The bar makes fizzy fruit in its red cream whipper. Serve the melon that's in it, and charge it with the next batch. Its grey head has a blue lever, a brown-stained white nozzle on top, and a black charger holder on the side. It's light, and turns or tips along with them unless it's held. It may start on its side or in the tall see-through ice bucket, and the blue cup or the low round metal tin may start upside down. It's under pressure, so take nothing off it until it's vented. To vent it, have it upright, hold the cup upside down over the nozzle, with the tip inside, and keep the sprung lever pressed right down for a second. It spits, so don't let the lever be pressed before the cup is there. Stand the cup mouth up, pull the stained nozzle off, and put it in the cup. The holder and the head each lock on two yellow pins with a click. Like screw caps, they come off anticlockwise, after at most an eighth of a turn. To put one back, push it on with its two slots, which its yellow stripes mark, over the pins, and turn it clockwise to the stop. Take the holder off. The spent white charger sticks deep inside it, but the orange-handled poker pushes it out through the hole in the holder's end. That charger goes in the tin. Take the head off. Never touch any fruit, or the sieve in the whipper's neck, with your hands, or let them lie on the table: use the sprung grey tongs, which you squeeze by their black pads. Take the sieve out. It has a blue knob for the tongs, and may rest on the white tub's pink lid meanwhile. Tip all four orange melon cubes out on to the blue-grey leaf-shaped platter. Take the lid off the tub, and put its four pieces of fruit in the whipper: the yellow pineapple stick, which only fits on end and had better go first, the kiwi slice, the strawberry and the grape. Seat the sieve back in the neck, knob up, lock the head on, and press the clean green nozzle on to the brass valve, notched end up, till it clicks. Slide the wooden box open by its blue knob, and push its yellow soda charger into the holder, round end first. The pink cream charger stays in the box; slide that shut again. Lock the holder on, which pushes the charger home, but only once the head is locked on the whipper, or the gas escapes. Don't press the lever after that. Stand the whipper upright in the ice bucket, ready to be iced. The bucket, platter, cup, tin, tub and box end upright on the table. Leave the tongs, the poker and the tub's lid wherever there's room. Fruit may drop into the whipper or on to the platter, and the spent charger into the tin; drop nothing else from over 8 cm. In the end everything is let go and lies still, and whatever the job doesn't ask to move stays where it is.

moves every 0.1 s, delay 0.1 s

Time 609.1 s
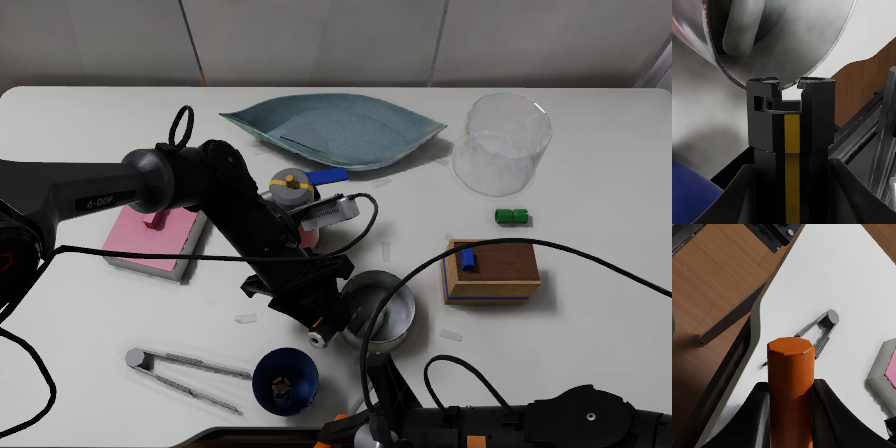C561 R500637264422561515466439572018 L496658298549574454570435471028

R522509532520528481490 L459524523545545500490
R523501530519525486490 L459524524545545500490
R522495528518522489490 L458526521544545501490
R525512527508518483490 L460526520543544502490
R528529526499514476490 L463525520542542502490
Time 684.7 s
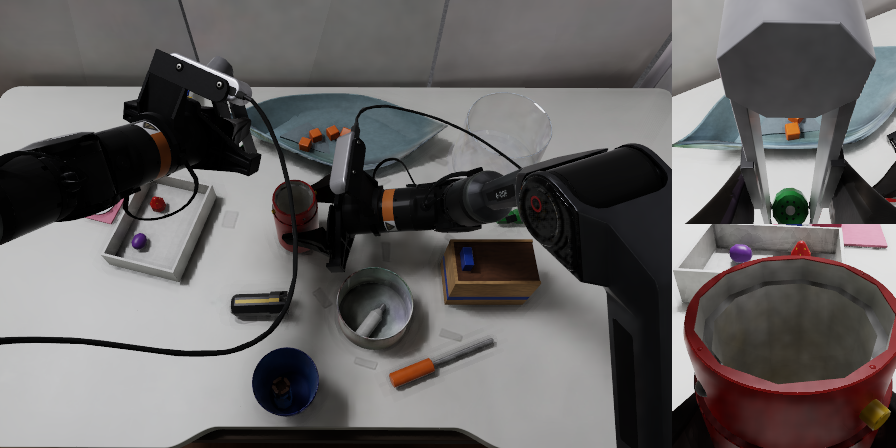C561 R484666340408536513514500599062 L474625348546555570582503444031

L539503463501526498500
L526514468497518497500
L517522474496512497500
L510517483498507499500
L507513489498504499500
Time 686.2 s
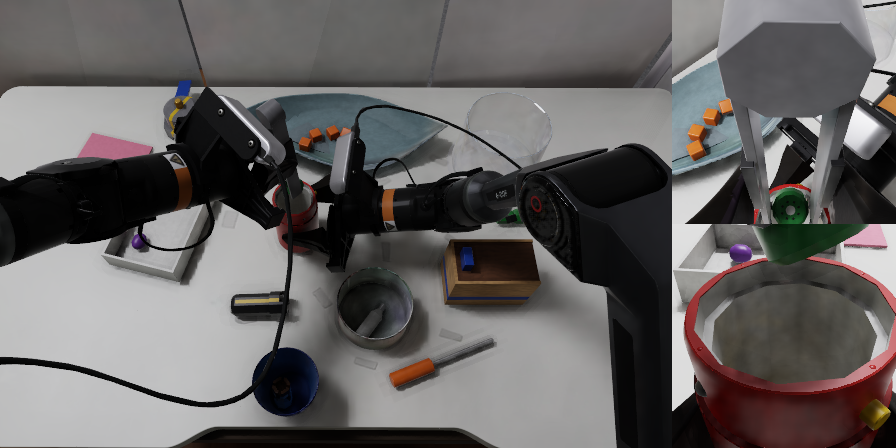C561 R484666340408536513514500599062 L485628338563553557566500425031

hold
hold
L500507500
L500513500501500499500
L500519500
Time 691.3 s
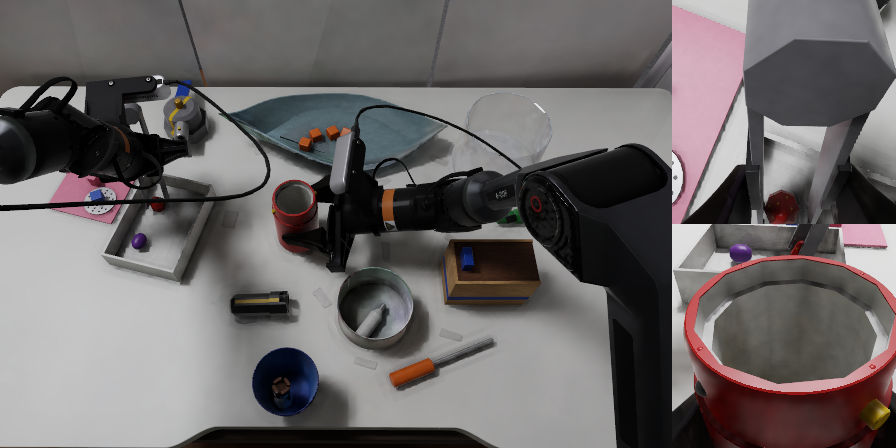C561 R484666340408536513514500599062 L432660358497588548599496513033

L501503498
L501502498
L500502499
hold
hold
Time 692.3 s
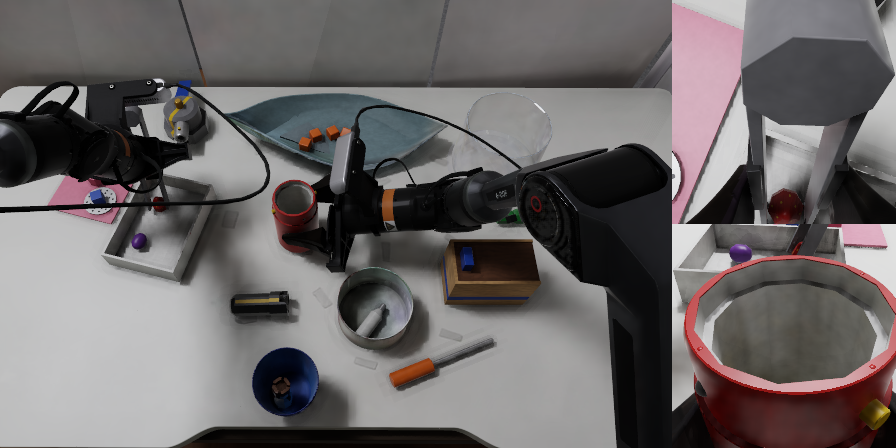C561 R484666340408536513514500599062 L432660357497588548599496512031

L500500500500500500494
L500500500500500500504
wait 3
L500491500
L500481499
L500469499
L501459500
L512454502509503497500
L523454502517506495500
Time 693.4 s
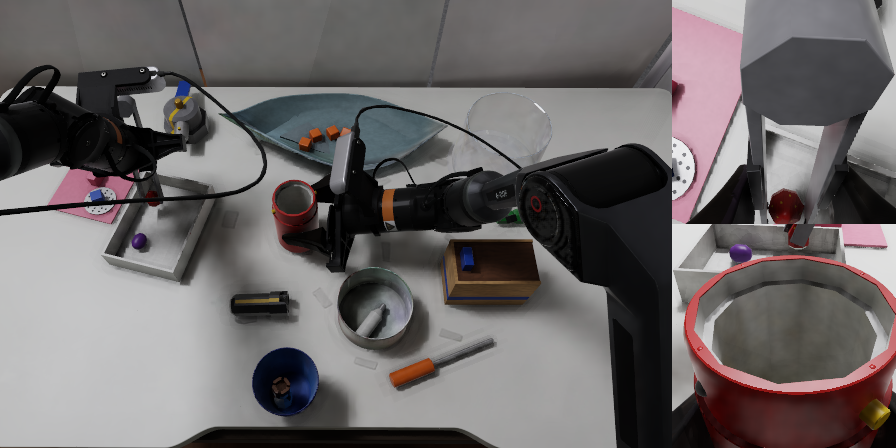C561 R484666340408536513514500599062 L432651357497587549599496512031

L544455499523514493500
L560458496527520491500
L570457494526528495500
L574456493525533499500
L574458487522537502500
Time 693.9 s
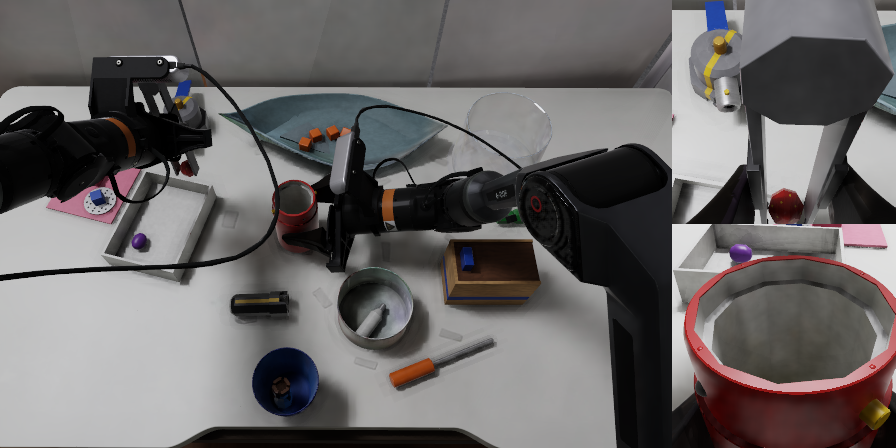C561 R484666340408536513514500599062 L453637356521567571598489481031

L573461481520537503500
L568469469516538502500
L564475460512538501500
L551485456506533498500
L540492457502528496500
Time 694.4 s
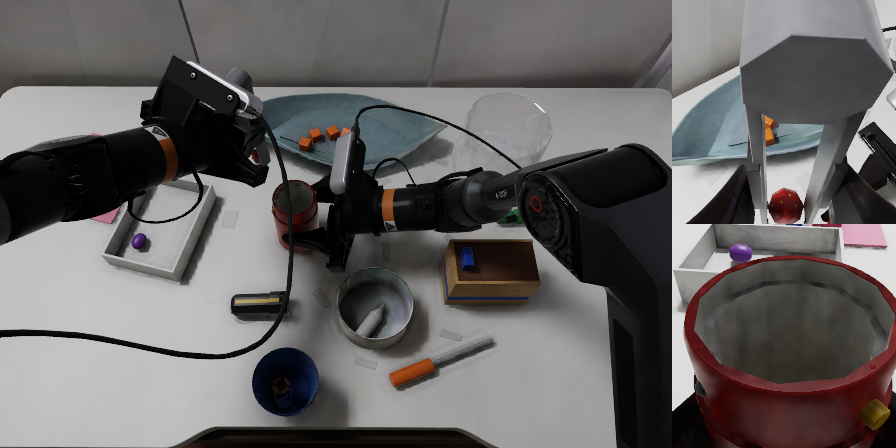C561 R484666340408536513514500599062 L479627345556554563575500434031

L524499471501517495500
L513504484501509496500
L506502494502503498500
L503499499
L502498501
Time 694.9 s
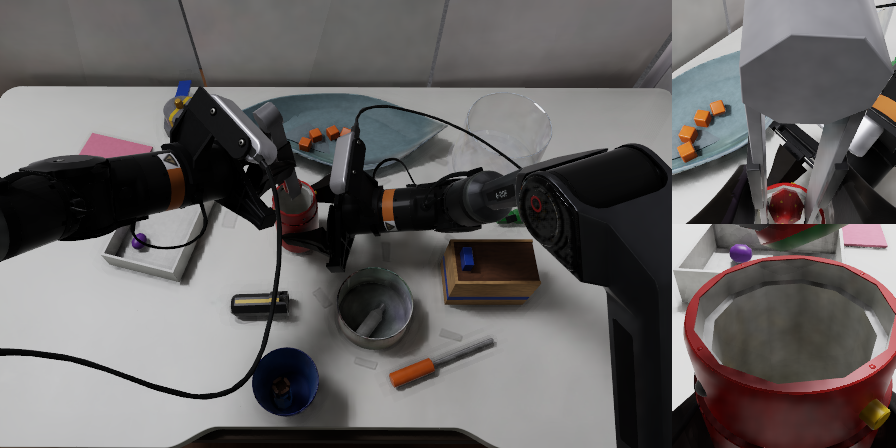C561 R484666340408536513514500599062 L484628337566551554565497424031

L503498500
L503498500
L503498500
L502499500
hold
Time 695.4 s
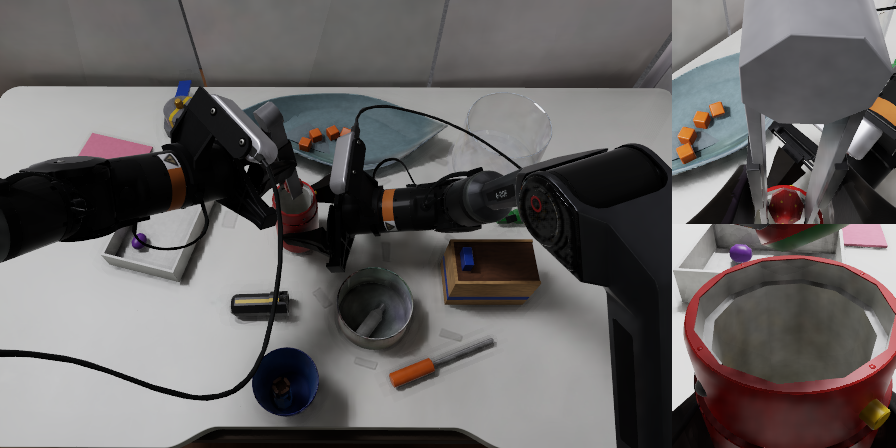C561 R484666340408536513514500599062 L485628337567551554565497424031

hold
hold
hold
L500507500
L499514500
L499520500
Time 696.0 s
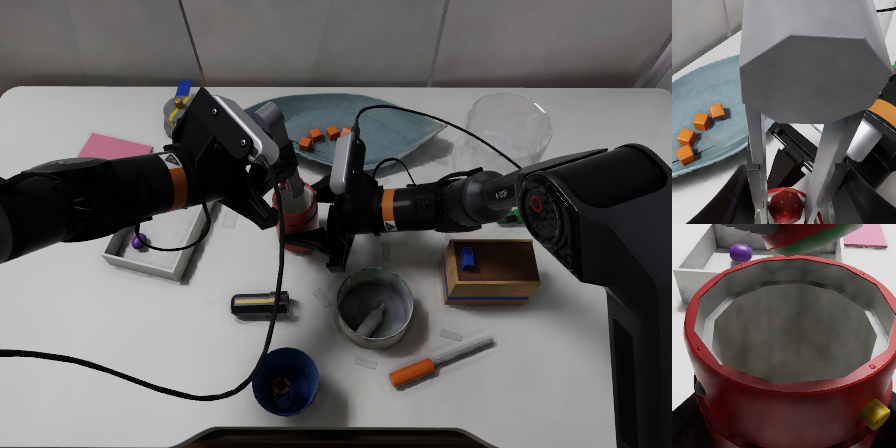C561 R484666340408536513514500599062 L485629338566551555565497424031

L499522499
L499514499
L499506499
L500501500500500499514
L500500500
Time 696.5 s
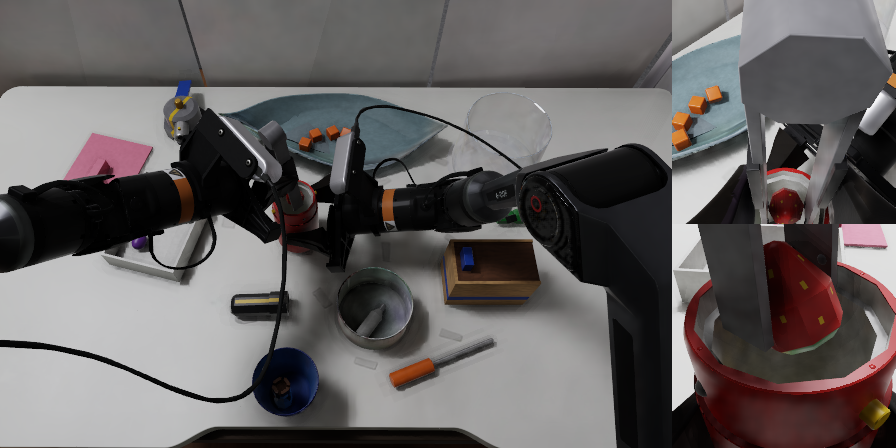C561 R484666340408536513514500599062 L485635337566551555565498424035

L500500499500500499496
L500500499500500499488
L499500500500500500493
L499499500
L499490500
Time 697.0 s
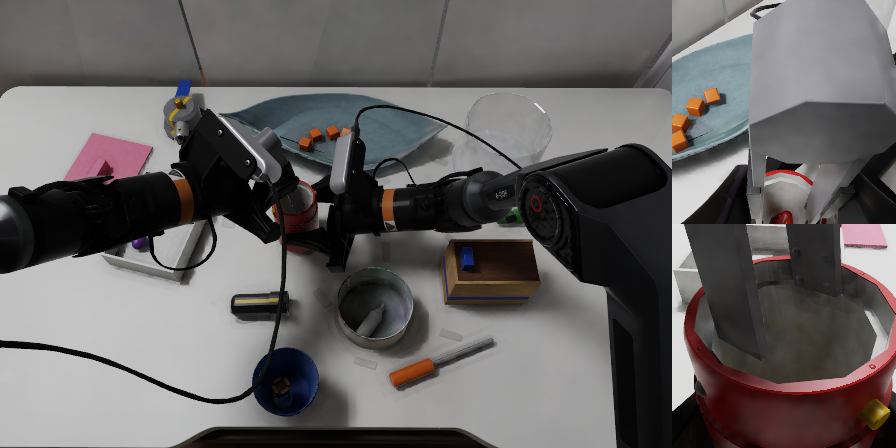C561 R484666340408536513514500599062 L485635337567551555565497424033

L499482500
L495477504501497500500
L491474511502494500500
L477478522502485500500
L465482531502477500500
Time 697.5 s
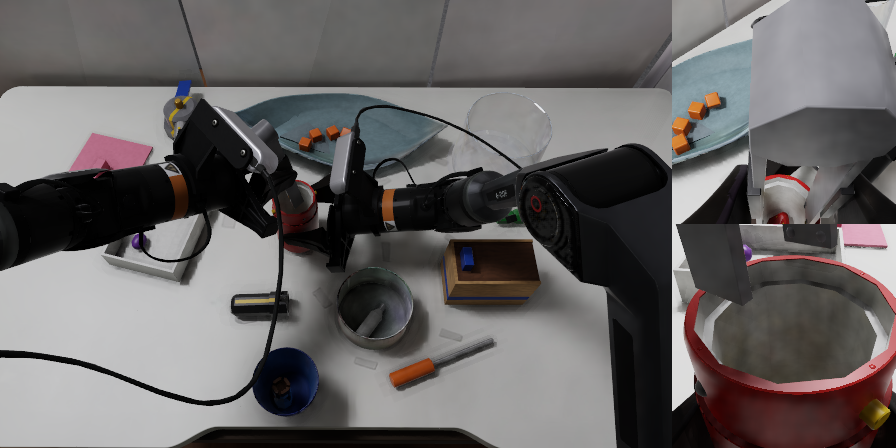C561 R484666340408536513514500599062 L483630338565551556567496426033

L452491534499472503500
L445499533497470505500
L438511529492471509500
L435521525488474513500
L432529517482476514500
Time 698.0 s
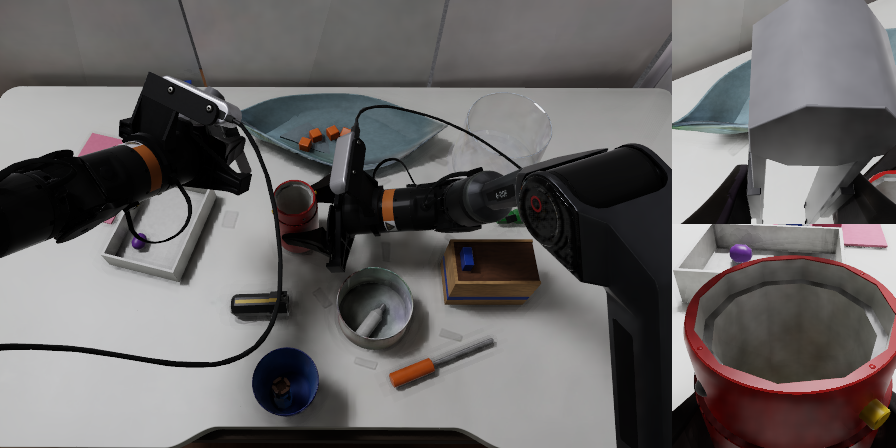C561 R484666340408536513514500599062 L463633349535560572590498457033

L432537510478478514500
L434542496472481512500
L438543486468482508500
L447537477471486503500
L455531473476488497500
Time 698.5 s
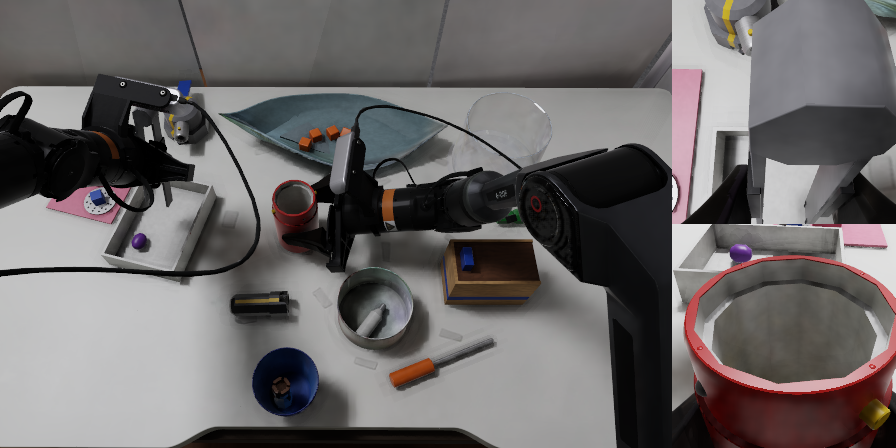C561 R484666340408536513514500599062 L436649347506586550599502483033

L473517481486493496500
L488508490493497498500
L498504494496499500500
L499502495
L499502495
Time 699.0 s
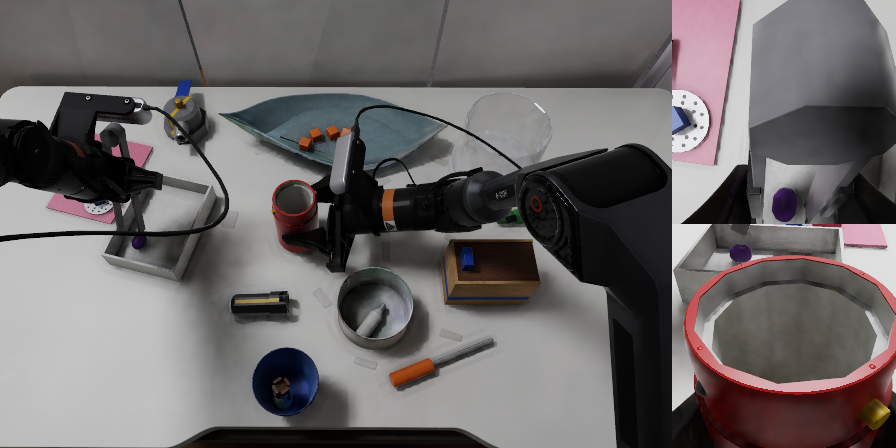C561 R484666340408536513514500599062 L429653344506591542600497490033

L500501496
L500501497
hold
hold
hold
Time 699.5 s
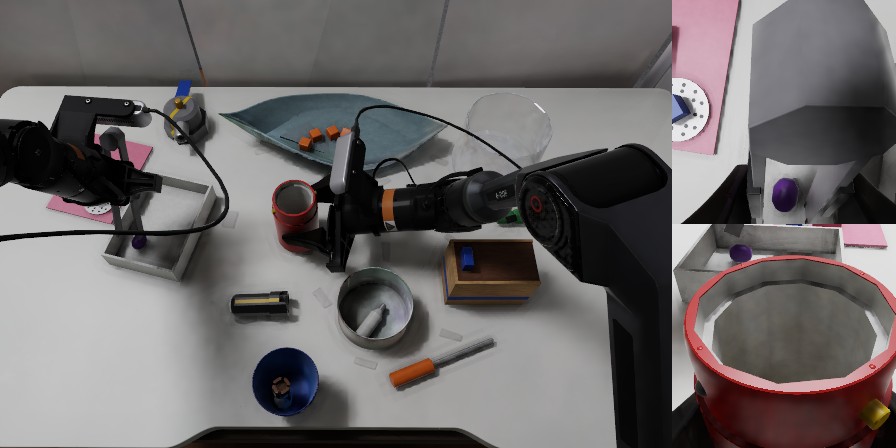C561 R484666340408536513514500599062 L429653343506592540600498491033

hold
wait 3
L500505503497501499500
L501511506493502499500
L500516506493503499500
L500519505495501499500
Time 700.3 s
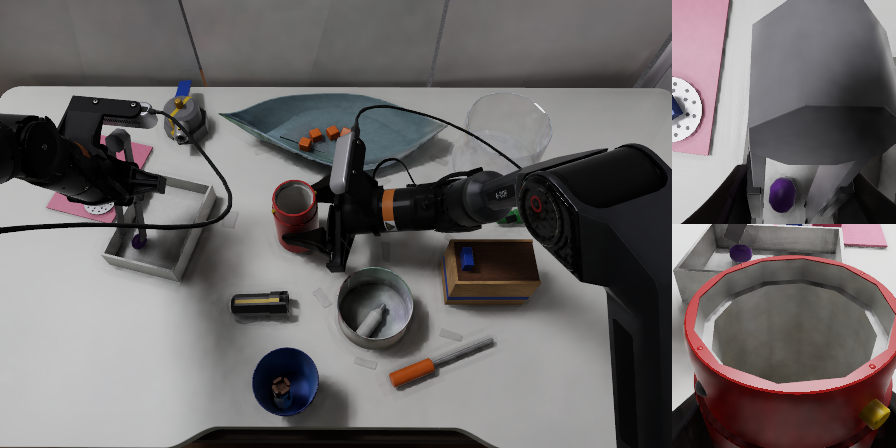C561 R484666340408536513514500599062 L430656344507594534599497488033

L498517503
L498513503
L498506505
L498503505
L498501503
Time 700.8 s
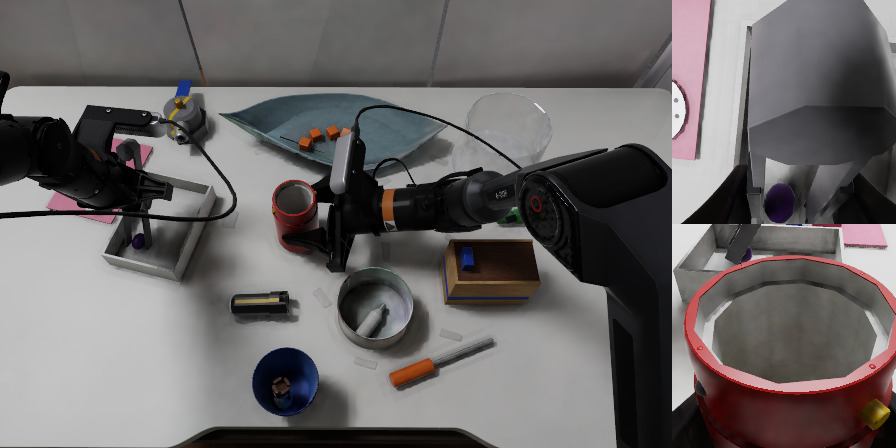C561 R484666340408536513514500599062 L430661344507595531599497487033

L497501503
L497501503
L498501503
L498500502
hold
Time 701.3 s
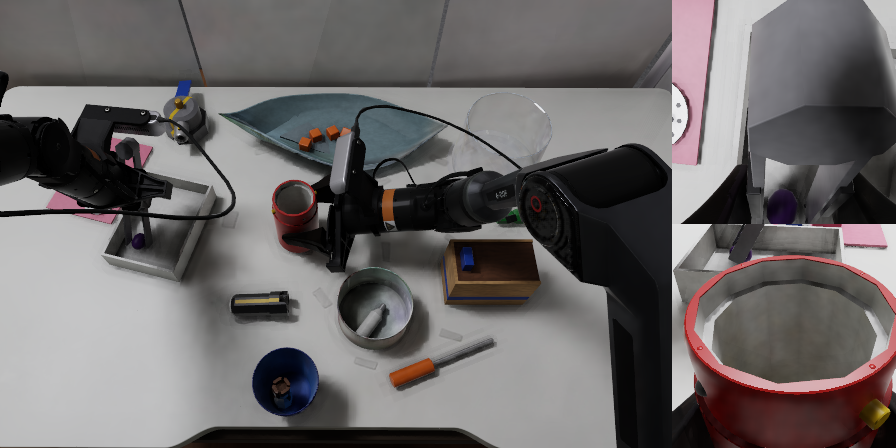C561 R484666340408536513514500599062 L430661344508594532599496488033

hold
hold
hold
L500501499500500500490
L500501499500500500490
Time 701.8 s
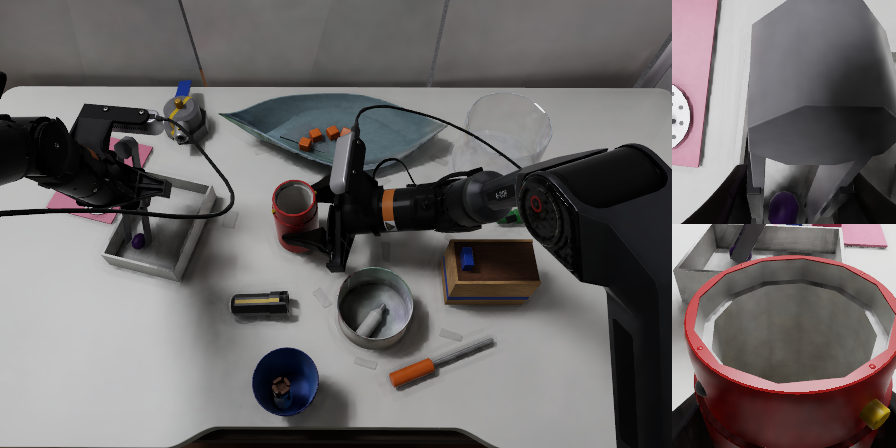C561 R484666340408536513514500599062 L430661344508594533599496488030

L500500499500500500494
L500500499500500500494
L500500499500500500494
L500500499500500500504
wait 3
L500490499
L500479499
L500467500
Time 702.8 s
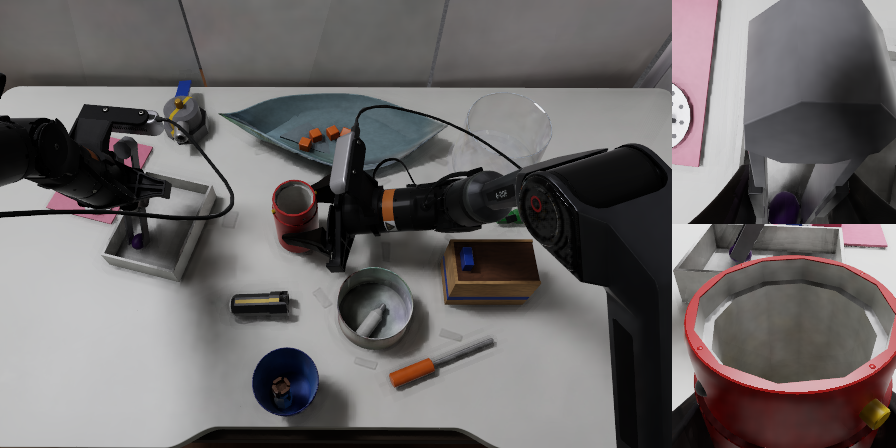C561 R484666340408536513514500599062 L430660344508594532599496488029

L500457502502501501500
L505452514511503507500
L509450523520506512500
L526449531528510513500
L541445538535513511500
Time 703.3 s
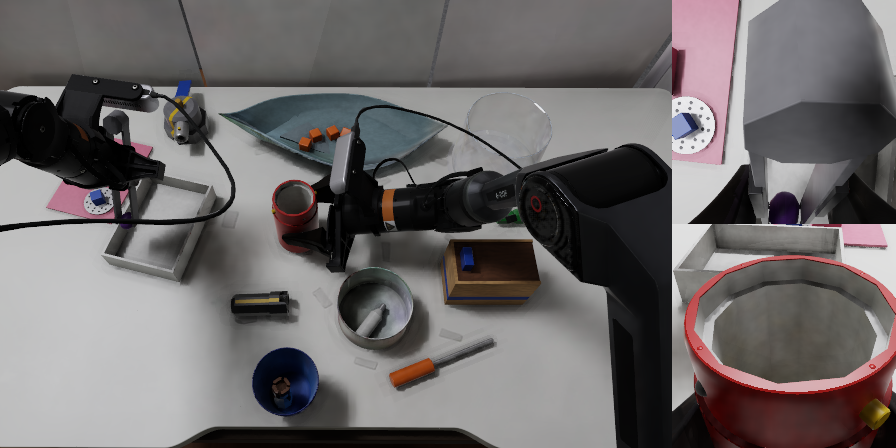C561 R484666340408536513514500599062 L432645348501589545598507483029

L559451534534514502500
L571458526530515494500
L578464511524519487500
L581464500520523483500
L578469483513527483500
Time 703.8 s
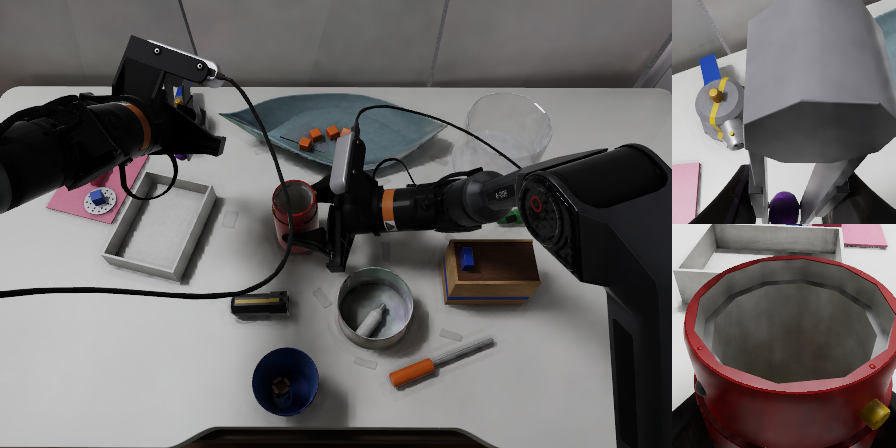C561 R484666340408536513514500599062 L458631357519565573593511466029

L576470471509530484500
L561478466505527487500
L544487468499522492500
L539494461494522495500
L529502468494517498500
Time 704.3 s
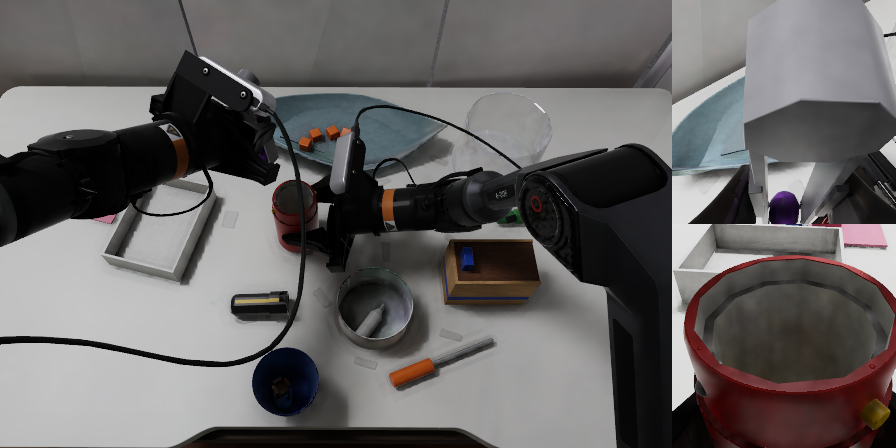C561 R484666340408536513514500599062 L480626345553556564577498437029

L522508475496513499500
L512505487499506499500
L506501496
L504498500
L504497501
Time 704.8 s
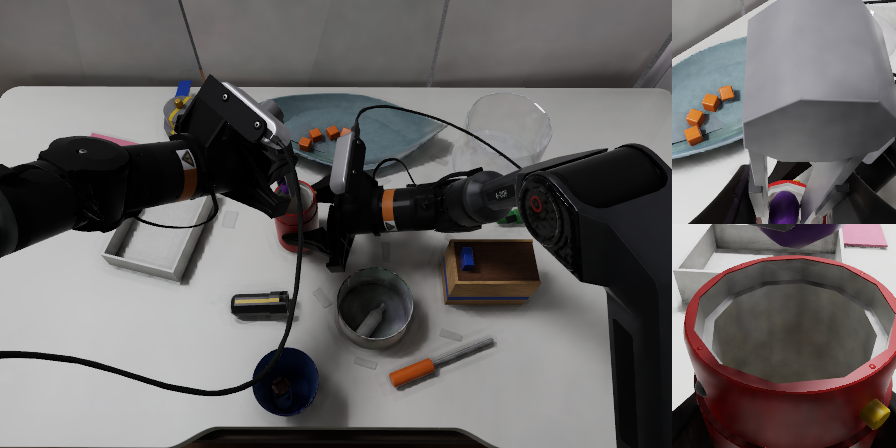C561 R484666340408536513514500599062 L485628339560558555570495429029

L503497501
L503498501
L503498501
L502497501
L501498502
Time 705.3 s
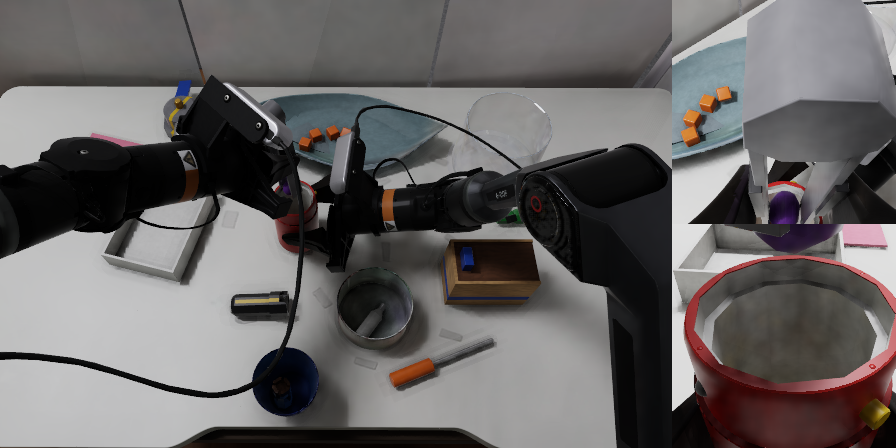C561 R484666340408536513514500599062 L486628338561558555570495428029

L501498502
L500497502
L500497502
L500498502
hold
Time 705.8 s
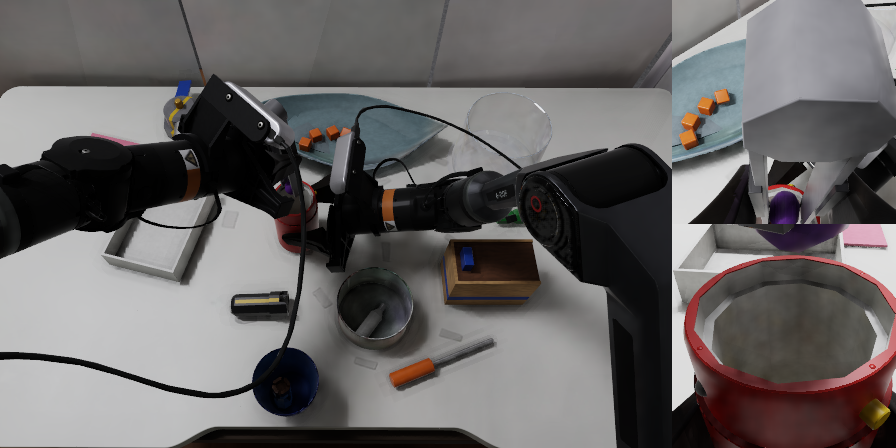C561 R484666340408536513514500599062 L486627339561557555570495428029

hold
hold
hold
L501508500
L502515500
L502521500501501501500
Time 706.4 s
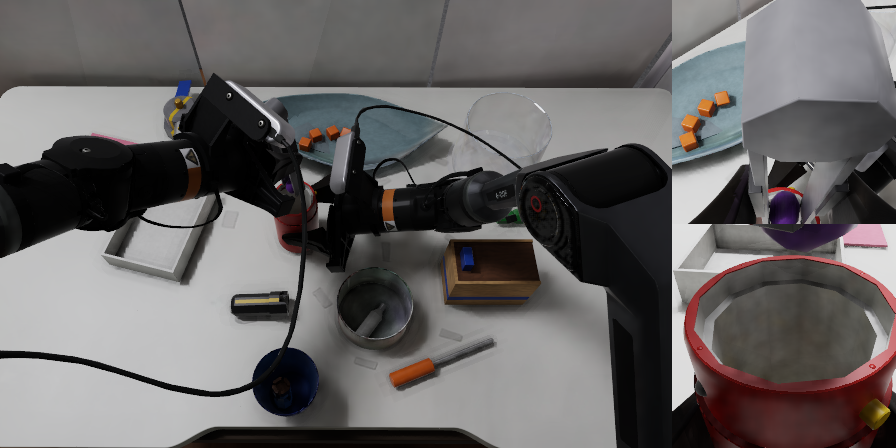C561 R484666340408536513514500599062 L487628339561556555569495428029

L501525499
L499520498
L499512497
L500506496500500500514
L501505496
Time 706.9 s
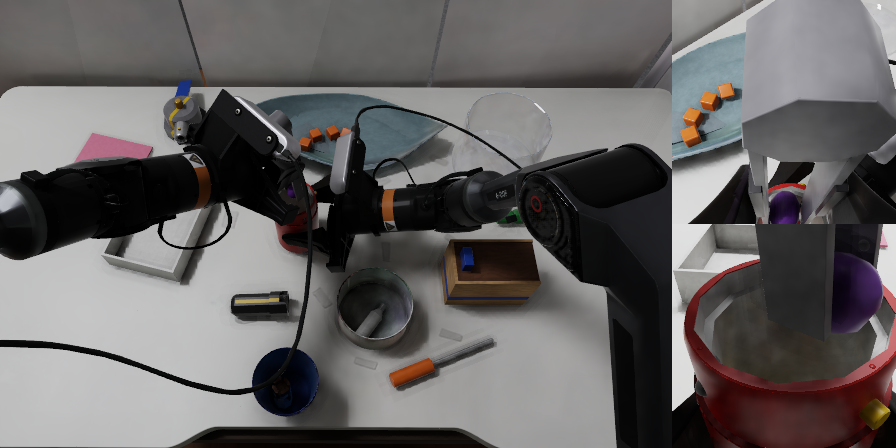C561 R484666340408536513514500599062 L487633340560557557570497429034

L500505495500501500496
L499505496499501500489
L499503496499500500494
L500500498
L500489499
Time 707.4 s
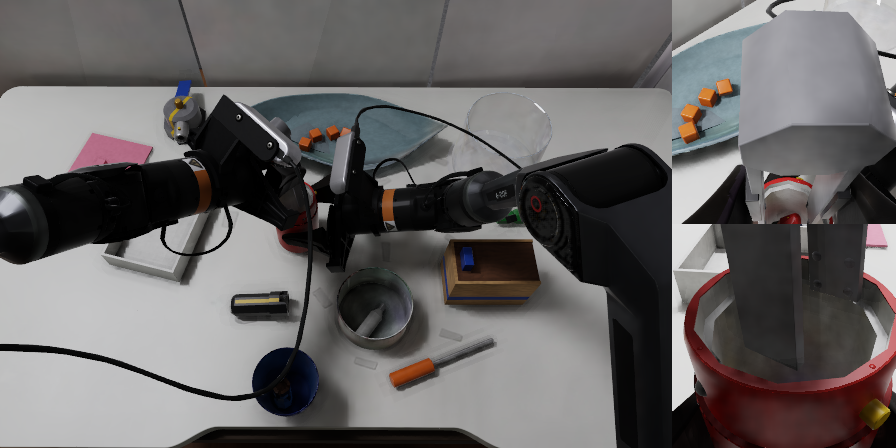C561 R484666340408536513514500599062 L486635339560557556570497429033

L500479499
L491476503498495497500
L482475510497489495500
L457483520492475491500
L435489528489463488500
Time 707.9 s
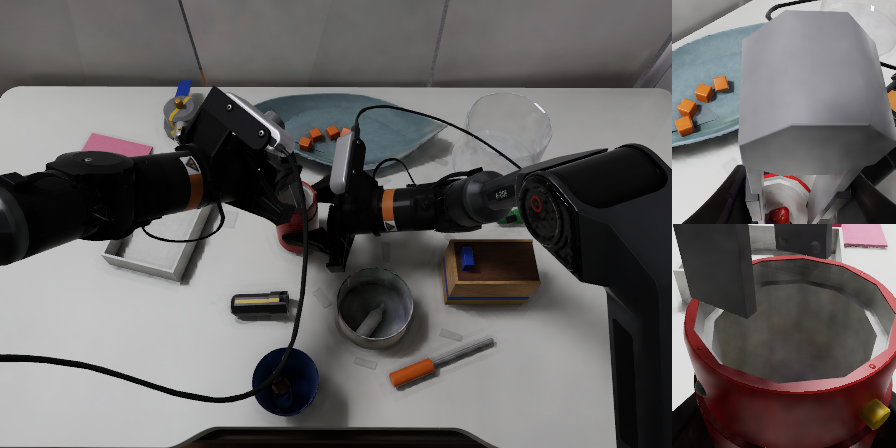C561 R484666340408536513514500599062 L483630339559558557575488435033

L419501529490459492500
L412512526492460497500
L411519519493463503500
L411522514493464505500
L413523516492466506500
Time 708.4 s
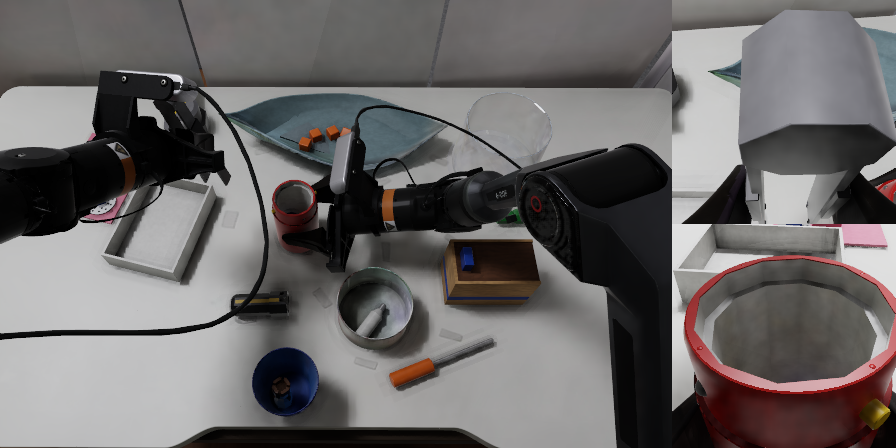C561 R484666340408536513514500599062 L451635348526564572596480483033

L415524520492467507500
L417528521490469508500
L418528522490470508500
L425526518490473508500
L431524513491476507500
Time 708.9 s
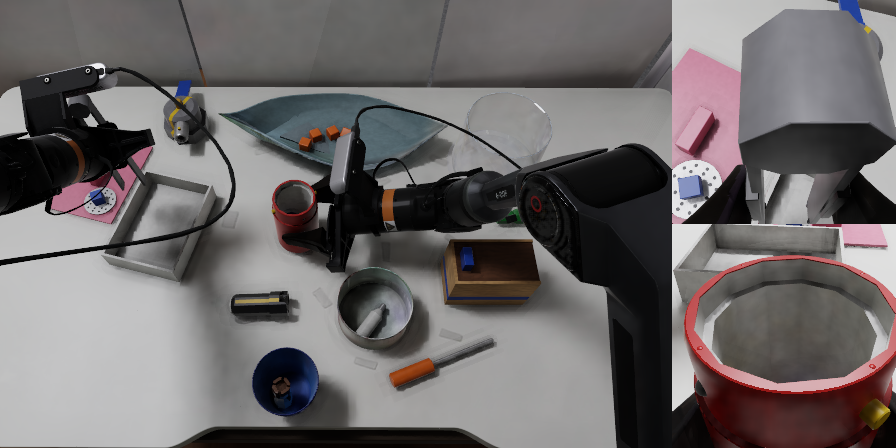C561 R484666340408536513514500599062 L420647356490575566596489527033

L454514507494485505500
L475505503497492503500
L489498502499497502500
L494496503
L494496503
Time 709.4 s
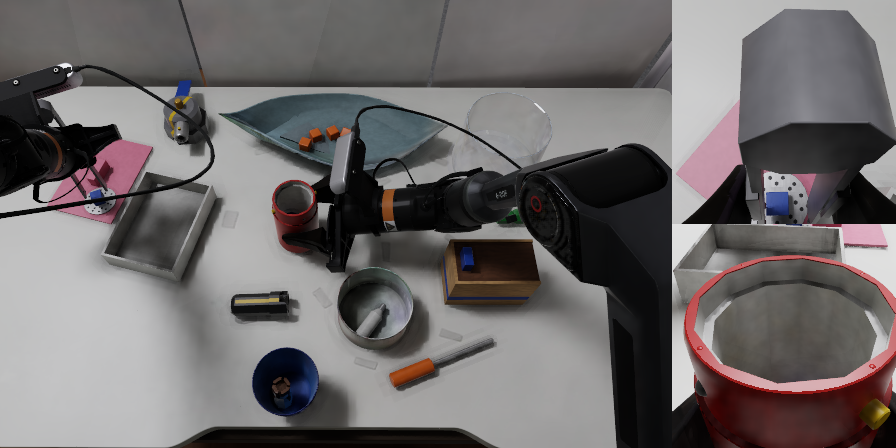C561 R484666340408536513514500599062 L409651357480578559592495539033

L495496503
L495497502
L497499501
L498500500
hold
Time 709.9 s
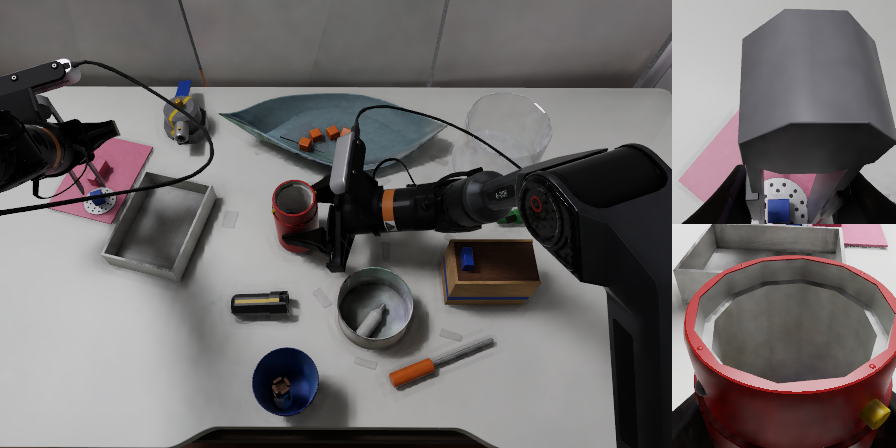C561 R484666340408536513514500599062 L409650357479578559592495539033

hold
hold
L499506500500501500500
L498512500499502500500
L499517500
L501521499499503499500
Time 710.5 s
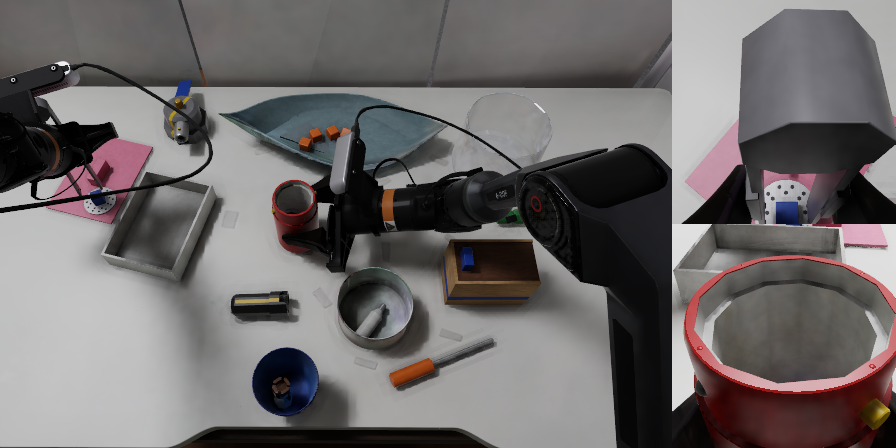C561 R484666340408536513514500599062 L407653358477578558592497540033

L503519498
L504517497
L504511497
L504507497
L504505496
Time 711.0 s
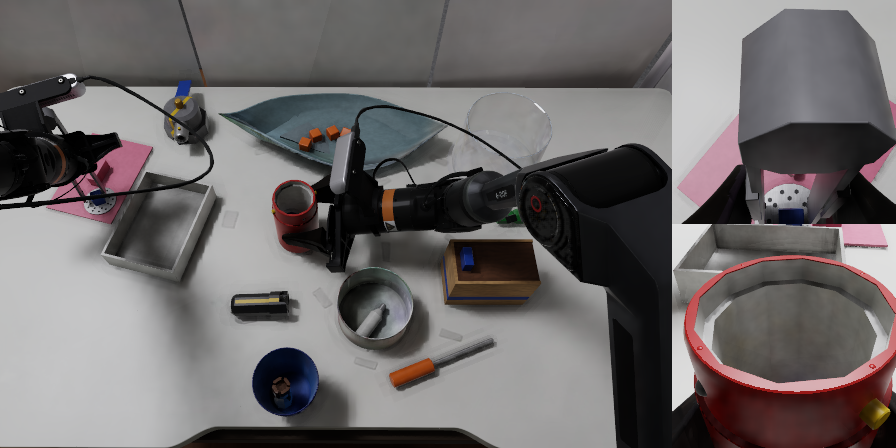C561 R484666340408536513514500599062 L407657358478578559592497538033

L503505496
L503505496
L504505496
L503504496
L502503497
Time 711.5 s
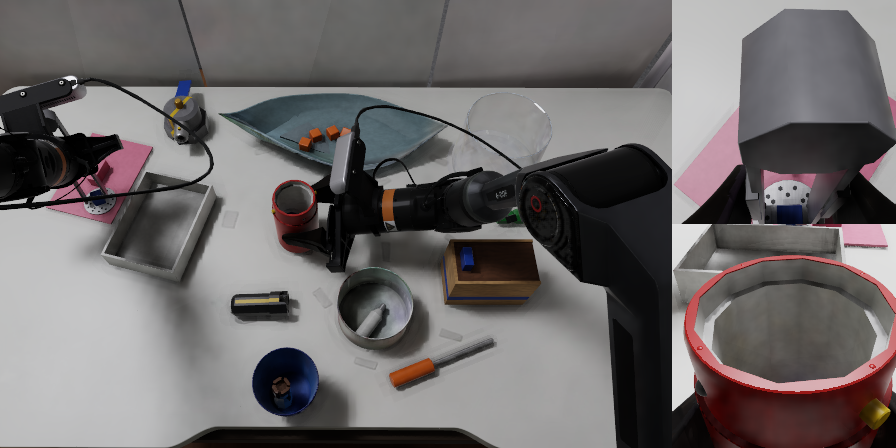C561 R484666340408536513514500599062 L407658358479578559592496538033

L501501499
hold
hold
L500500500500500501488
L500500500500500501488
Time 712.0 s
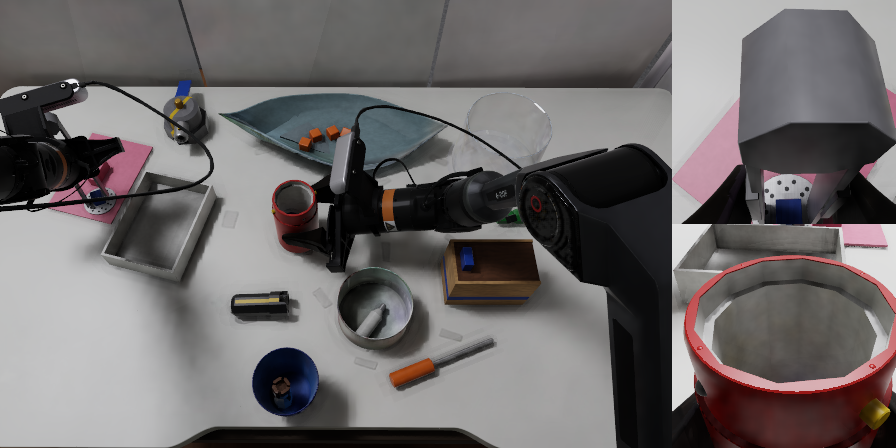C561 R484666340408536513514500599062 L408658357480578559593496537028

L500500500500499500493
L500500500500500500494
L500500500500500500494
L500500500500500500494
L500500500500500500504
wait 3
L501489500
L501478500
L502465500
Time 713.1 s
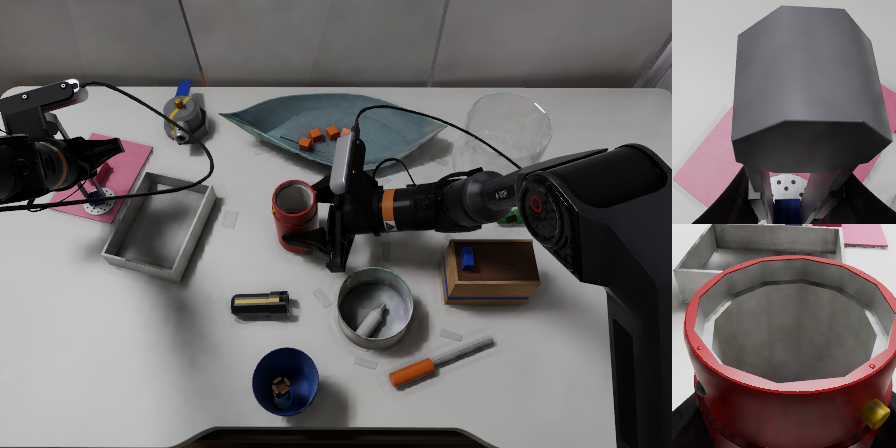C561 R484666340408536513514500599062 L408658356480579558593496537027

L503454502
L520450500502504498500
L538450496502508496500
L558451493502512493500
L569451491503514492500
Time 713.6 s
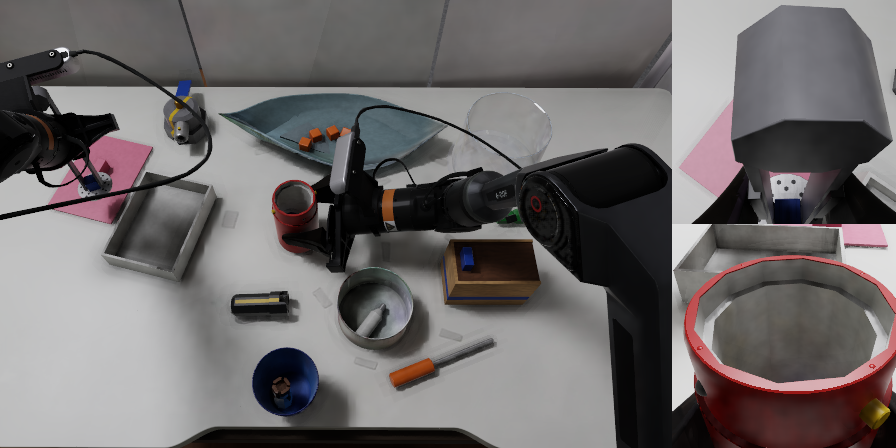C561 R484666340408536513514500599062 L416641355486580559594493532027

L573451490503515491500
L574451488503515491500
L576459488503515491500
L580467487503516490500
L583479486503516489500
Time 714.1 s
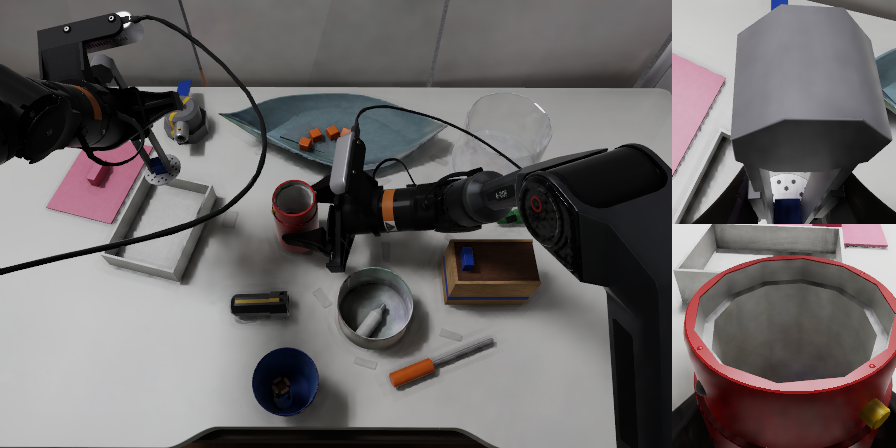C561 R484666340408536513514500599062 L446627350507579561598481512027

L585487485503517489500
L584491486503516488500
L583492489503516488500
L562495494503511490500
L541498498503507493500
